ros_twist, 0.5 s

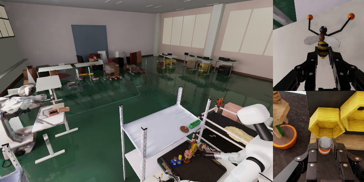R 504 -26 92, 79 26 -56, 32 -95 1, 23. L 475 504 36, 68 16 -72, -12 -94 -32, 19. Camera -117 1122 1421, 79 -45 -42, -49 -87 0

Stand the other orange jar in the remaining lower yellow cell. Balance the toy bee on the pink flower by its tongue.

right_twist: {linear: {x: 0.030, y: 0.007, z: 0.000}, angular: {x: 0.06, y: -0.09, z: 0.00}}
right_gripper: {position: 0.000}
left_twist: {linear: {x: 0.009, y: -0.078, z: 0.053}, angular: {x: 0.12, y: 0.13, z: -0.28}}
left_gripper: {position: 0.000}
